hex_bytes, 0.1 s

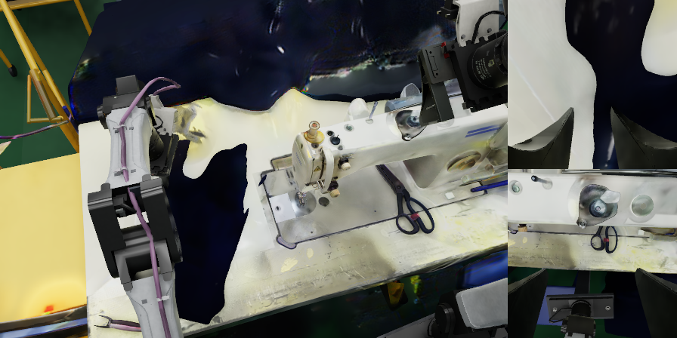R 297 460 395, -16 87 46, 95 1 32, 87. L -214 759 446, 4 98 18, 99 -1 -14, 36. Camera 783, 0 85 53, 100 0 0

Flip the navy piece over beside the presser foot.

8008008008008008000008008008007F97F17FF935
